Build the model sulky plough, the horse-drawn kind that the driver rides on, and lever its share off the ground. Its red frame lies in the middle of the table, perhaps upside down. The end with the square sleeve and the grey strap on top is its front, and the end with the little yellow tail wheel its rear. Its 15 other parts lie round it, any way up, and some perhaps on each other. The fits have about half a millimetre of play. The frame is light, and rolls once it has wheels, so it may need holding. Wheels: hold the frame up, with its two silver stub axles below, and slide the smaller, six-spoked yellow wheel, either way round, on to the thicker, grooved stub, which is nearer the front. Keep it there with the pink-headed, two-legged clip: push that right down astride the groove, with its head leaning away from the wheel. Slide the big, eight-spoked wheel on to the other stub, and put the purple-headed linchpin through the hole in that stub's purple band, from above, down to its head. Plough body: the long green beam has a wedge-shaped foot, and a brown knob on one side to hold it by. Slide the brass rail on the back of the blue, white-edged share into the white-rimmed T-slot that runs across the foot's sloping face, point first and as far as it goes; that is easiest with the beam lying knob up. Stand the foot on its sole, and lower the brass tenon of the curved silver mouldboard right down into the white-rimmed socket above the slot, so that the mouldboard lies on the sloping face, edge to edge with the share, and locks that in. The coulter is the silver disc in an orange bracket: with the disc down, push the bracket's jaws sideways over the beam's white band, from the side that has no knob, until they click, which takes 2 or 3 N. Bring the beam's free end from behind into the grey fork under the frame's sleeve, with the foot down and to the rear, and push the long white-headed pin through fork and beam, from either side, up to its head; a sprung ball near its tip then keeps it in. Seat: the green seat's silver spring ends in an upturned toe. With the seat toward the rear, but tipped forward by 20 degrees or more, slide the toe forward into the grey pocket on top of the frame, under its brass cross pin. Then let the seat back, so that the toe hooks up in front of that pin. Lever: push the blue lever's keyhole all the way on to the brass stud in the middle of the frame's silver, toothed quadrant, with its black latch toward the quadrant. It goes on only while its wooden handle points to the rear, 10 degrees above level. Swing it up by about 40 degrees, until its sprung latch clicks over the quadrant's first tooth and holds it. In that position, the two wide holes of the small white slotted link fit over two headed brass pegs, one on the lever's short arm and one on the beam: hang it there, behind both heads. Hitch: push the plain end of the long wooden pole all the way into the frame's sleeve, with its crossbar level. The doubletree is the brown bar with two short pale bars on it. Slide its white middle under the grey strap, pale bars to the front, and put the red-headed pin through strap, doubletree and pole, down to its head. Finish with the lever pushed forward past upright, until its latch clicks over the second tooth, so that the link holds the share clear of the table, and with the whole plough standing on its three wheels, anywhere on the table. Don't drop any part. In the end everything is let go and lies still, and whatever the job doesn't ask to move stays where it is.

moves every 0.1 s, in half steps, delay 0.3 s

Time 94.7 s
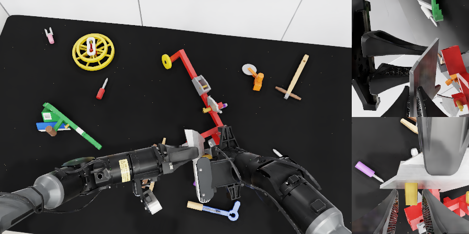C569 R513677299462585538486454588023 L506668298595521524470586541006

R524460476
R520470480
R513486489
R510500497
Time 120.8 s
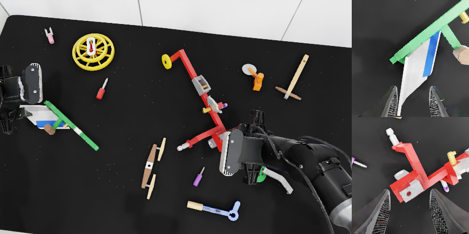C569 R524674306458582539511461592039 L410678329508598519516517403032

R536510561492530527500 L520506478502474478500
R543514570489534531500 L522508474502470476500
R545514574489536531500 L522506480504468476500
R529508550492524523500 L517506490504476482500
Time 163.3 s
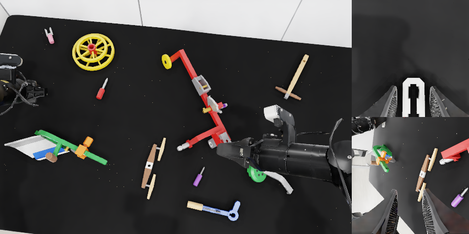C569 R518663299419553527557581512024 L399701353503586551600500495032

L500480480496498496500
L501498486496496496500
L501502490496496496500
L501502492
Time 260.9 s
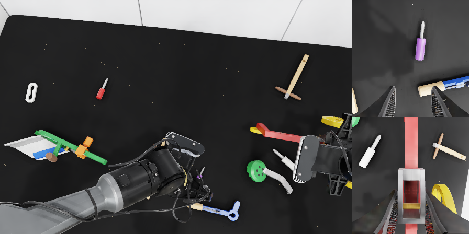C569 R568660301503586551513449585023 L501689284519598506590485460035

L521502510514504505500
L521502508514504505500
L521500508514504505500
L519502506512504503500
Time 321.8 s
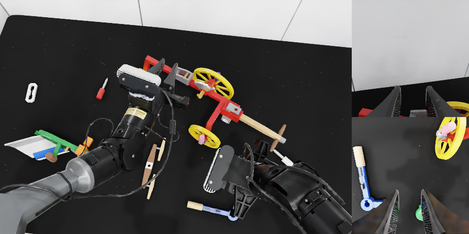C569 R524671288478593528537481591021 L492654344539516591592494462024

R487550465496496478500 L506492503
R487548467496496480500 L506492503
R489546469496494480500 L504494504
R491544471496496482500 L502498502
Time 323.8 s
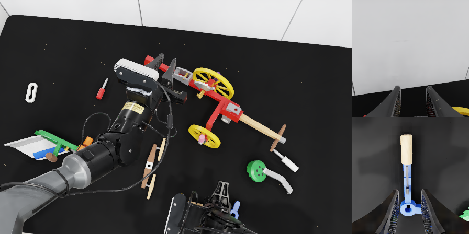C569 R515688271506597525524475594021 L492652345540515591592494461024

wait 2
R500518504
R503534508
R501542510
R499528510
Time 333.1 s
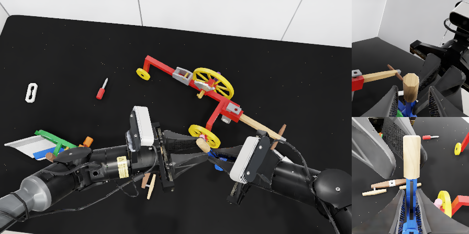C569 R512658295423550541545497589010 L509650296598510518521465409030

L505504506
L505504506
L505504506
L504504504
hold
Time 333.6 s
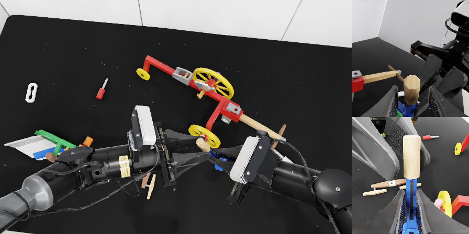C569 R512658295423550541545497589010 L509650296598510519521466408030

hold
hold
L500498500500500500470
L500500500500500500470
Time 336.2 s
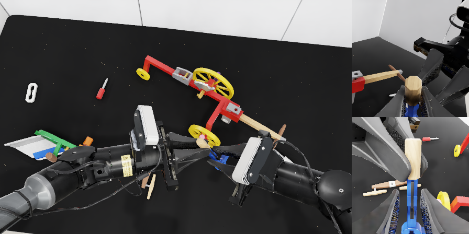C569 R513657295423549541545496589021 L510651297598511519521467408014

R517498490
R517498490
R515498491
R511502493
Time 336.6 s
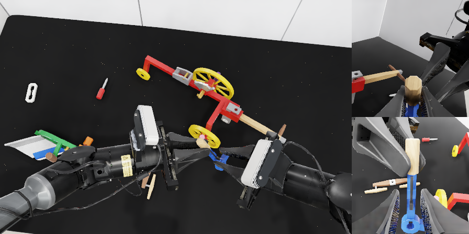C569 R516655293423548541545495589021 L510651297598511519521467408014

R506504495
R504506498
R504506498
R504506498
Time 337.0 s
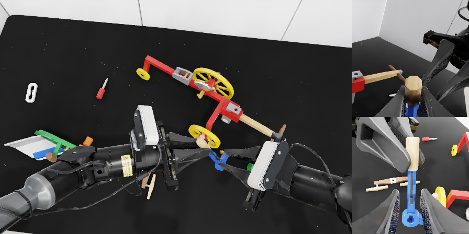C569 R517654292423548541544495589021 L510651297598511519521467408014

R504506498
R502506498
R502504498
R502504498
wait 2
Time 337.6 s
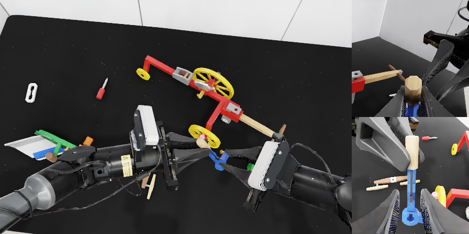C569 R518654292423549541545496589021 L510651296598511519521467408014

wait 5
L495492531498486498490
L487486559496472498490
L487486559496472498490
L481482572494464499490
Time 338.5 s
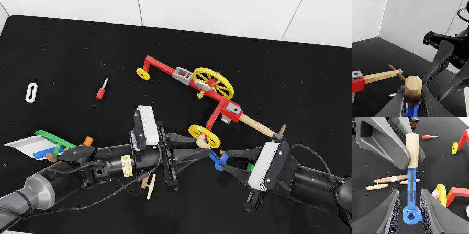C569 R518654292423549541545496589021 L510651297598511519522467408014

L476476583492458499490
L480480566494468499490
L474482567492466499490
L469482571488462499490
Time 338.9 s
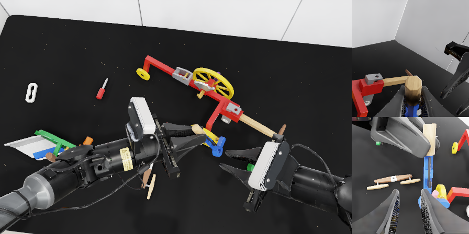C569 R518654292423549541545496589021 L508650305594512533535463414014

L461484576484456500490
L455486577480454498490
L452492569476458498490
L451496561472460497490
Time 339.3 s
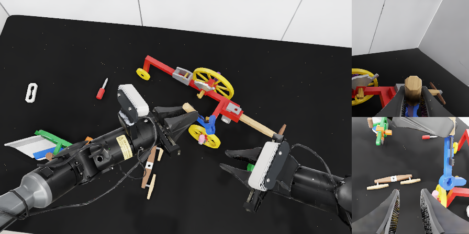C569 R518654292423549541545496589021 L503649316585515550551458425014

L452500549470462497490
L454504541467464495490
L458508528463468495490
L464510519461470494490
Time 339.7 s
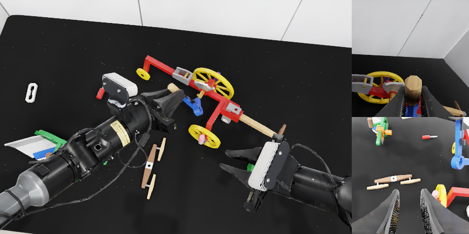C569 R518654292423549541545496589021 L496649325572522566566449445014

L467516517459474494490
L472524519459476494490
L476532524459478494490
L481542532457478494490
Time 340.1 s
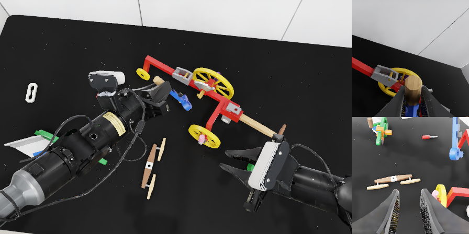C569 R518654292423549541545496589021 L490651329561533572572439467014

L485550532453480492490
L490554527453482490490
L496550520453486490490
L501546516453488488490
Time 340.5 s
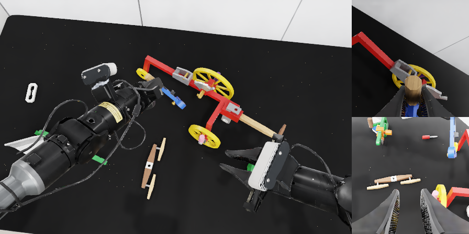C569 R518654292423549541545496589021 L485656334552549570572431495014

L507540511454492484490
L513536507454494482490
L520530502456496480490
L524524500456498478490
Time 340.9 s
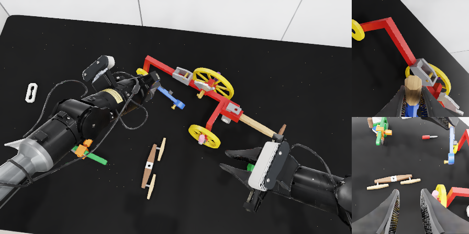C569 R518654292423549541545496589021 L483664337549563560567429520014

L526516498460502476490
L526508498464504477490
L526502498472504481490
L524498498478506482490
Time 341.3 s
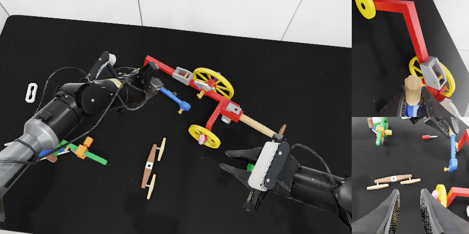C569 R518654292423549541545496589021 L485669338554570546558429541014

L524496500480506484490
L520496502487506489490
L516496504493504493490
L512498503496504496490
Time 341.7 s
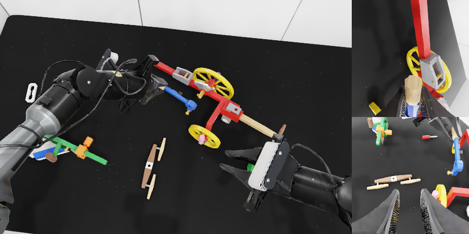C569 R518654292423549541545496589021 L488670339561570537550430551014

L510498499
L508498497
L506498497
L506498497
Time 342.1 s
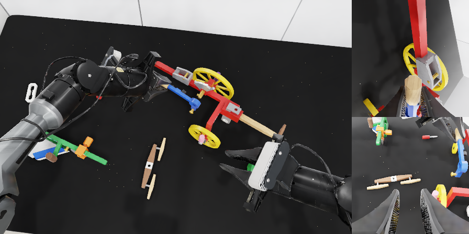C569 R518654292423549541545496589021 L490670340564569533548430553014

L506498497
L506498497
L504498498
hold
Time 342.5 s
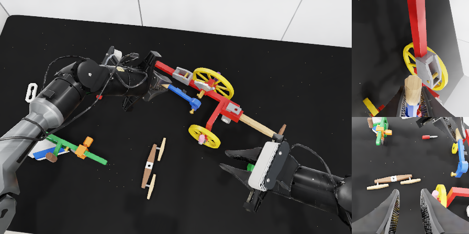C569 R518654292423549541545496589021 L490670340564570532548431553014

hold
hold
hold
L500500504
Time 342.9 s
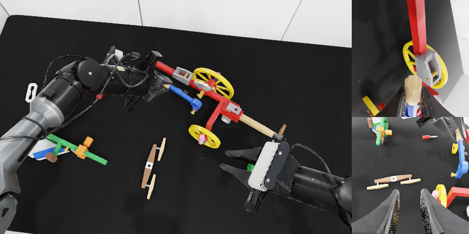C569 R518654292423549541545496589021 L491670339565569531548431554014

L501500506502498500490
L501500506
L501500508
L503500510
L503498510
L501498508
L499500506
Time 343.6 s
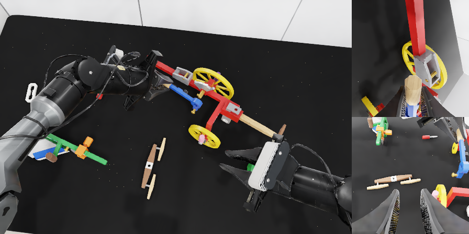C569 R518654292423549541545496589021 L491670340565569531548431554014

L498500504
hold
hold
L498502502
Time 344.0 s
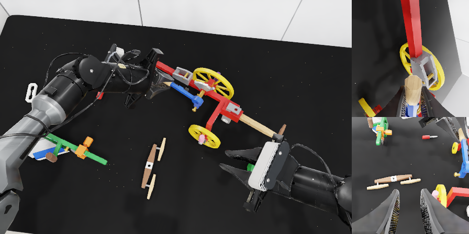C569 R518654292423549541545496589021 L491670341565569531548430554014

L498500504
hold
hold
hold
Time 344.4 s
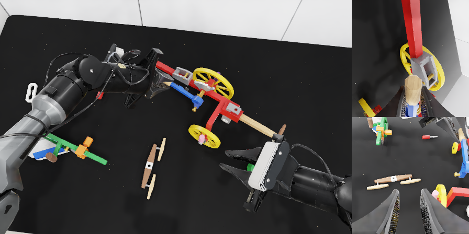C569 R518654292423549541545496589021 L491670341565569532548431554014

hold
hold
hold
hold
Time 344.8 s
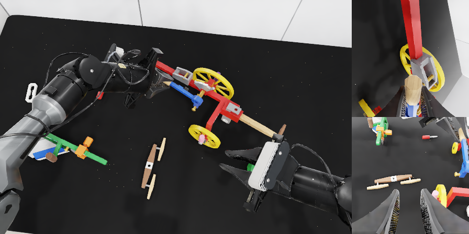C569 R518654292423549541545496589021 L491670341565569532548430554014

hold
L502500502
L504500502
L502500504
L502500504
L504500504
L504500504
L504500502
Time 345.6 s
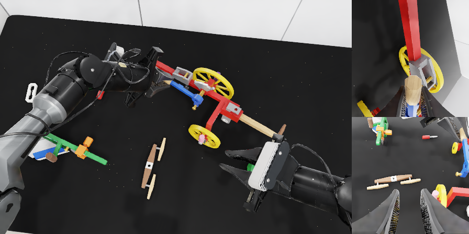C569 R518654292423549541545496589021 L491670342565569532547430554014

hold
L504500498
L504502496
L502502496
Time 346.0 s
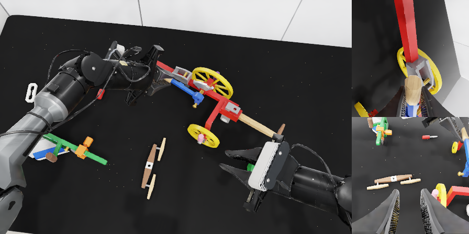C569 R518654292423549541545496589021 L492670343565569533547430554014

L502500496
L502500496
L502500496
L502500496
L502502496
L502500496
L504500502
L507500505
L507500509
L507500511
L509500511
L509500511498502500490
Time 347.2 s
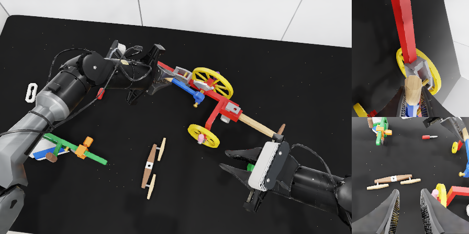C569 R518654292423549541545496589021 L492670344565569533547430554014

L505500508
L502502502
hold
hold
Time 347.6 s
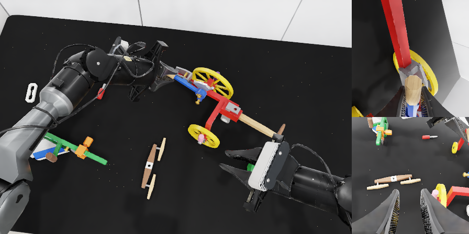C569 R518654292423549541545496589021 L494670346565569532548430553014

hold
L500500502
L502500504
hold
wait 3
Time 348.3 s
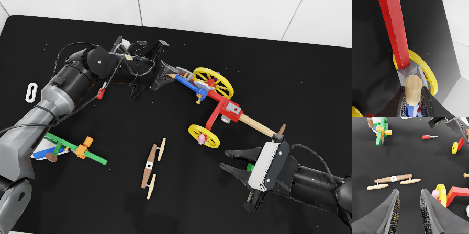C569 R518654292423549541545496589021 L494670346565569531548431554014

L502492500507500507490
L502486500512500517490
L504480498516498525490
L504476498521498526490
L504476498521498528490
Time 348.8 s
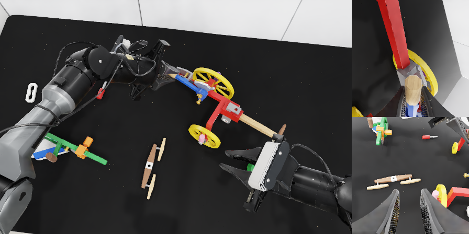C569 R518654292423549541545496589021 L494669346564570532550431553014

L502476500521498528490
L504476500521498528490
L502478498521498528490
L502478496519500530490
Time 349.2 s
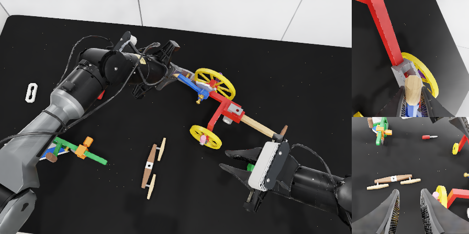C569 R518654292423549541545496589021 L496666345553576539559435547014

L502478496519498530490
L504480496519498530490
L506480495519498528490
L506482495519498528490
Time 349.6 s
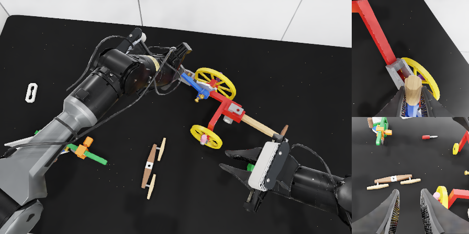C569 R518654292423549541545496589021 L497663344542578546568439541013

L508482495521498528490
L508482495521498530490
L508484495519498530490
L502488498512498521490
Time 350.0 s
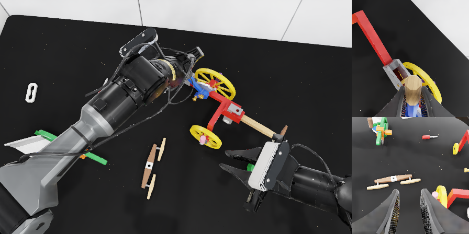C569 R518654292423549541545496589021 L499659343527579555579449534013

L498494500507498509490
L494498503
L494498503
L496500502
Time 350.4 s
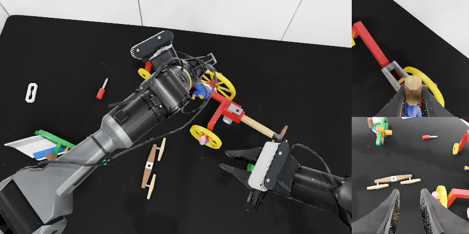C569 R518654292423549541545496589021 L501657342517577562586457529014

L496500502
L496500502
hold
hold
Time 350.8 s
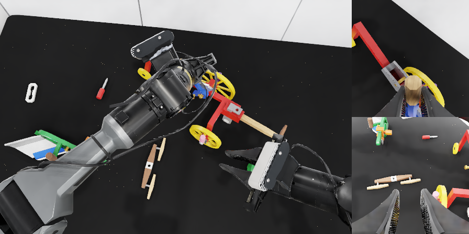C569 R518654292423549541545496589021 L501657342516576562586458530014

hold
hold
hold
hold
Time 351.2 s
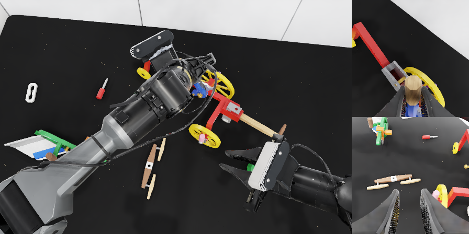C569 R518654292423549541545496589021 L500657342516576563586458530014

hold
L500500500500500500514
L500500500500500500510
L500500500500500500507
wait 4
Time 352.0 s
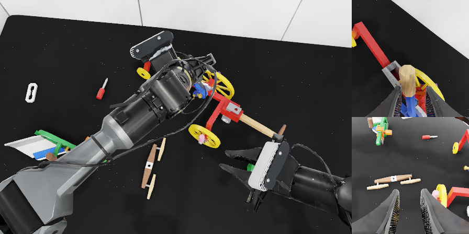C569 R518654292423549541545496589021 L500657342515576563586458530023

hold
L499490494
L497484488
L494468474
L490458463
L491470467
L494486478
L495502488
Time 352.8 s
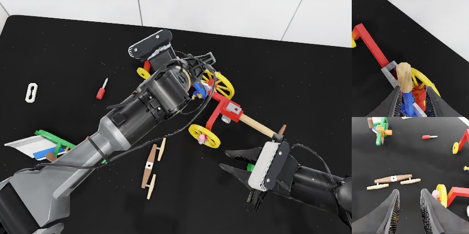C569 R518654292423549541545496589021 L500654341516575564585457529023

L497506492
L497506492
L497506492
L499504494
